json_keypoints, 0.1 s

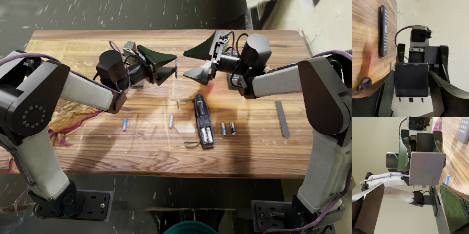R 407 -5 152, 25 97 1, 1 1 -100, 86. L 427 49 128, 67 -74 -6, 5 -3 100, 51. Camera 8 0 594, 44 5 -90, 6 -100 -2
{"right": {"points": [377.6, -120.9, 151.2, 406.6, -4.9, 205.3, 407.4, -4.1, 99.1]}, "left": {"points": [346.5, 138.0, 134.9, 428.9, 48.3, 163.9, 425.6, 50.7, 92.6]}}

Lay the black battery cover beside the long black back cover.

{"right": {"points": [377.5, -120.9, 150.9, 406.6, -4.9, 205.3, 407.3, -4.1, 98.7]}, "left": {"points": [344.5, 135.0, 150.4, 425.3, 46.4, 166.6, 425.5, 46.3, 135.8]}}
